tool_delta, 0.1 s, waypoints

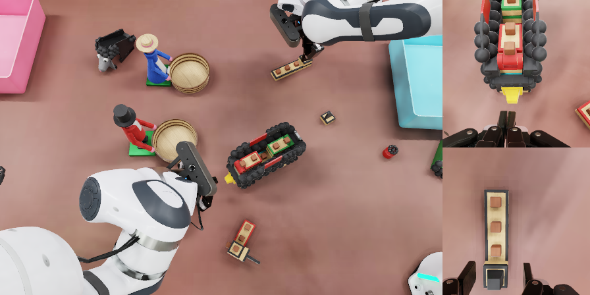R 218 825 627, 0 100 3, -44 -3 90, 52. L -41 796 219, 51 81 30, 46 3 -89, 1. Camera 896, -2 93 36, 100 2 0

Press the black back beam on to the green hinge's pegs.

R532492493503499499499 L501500500501500501499
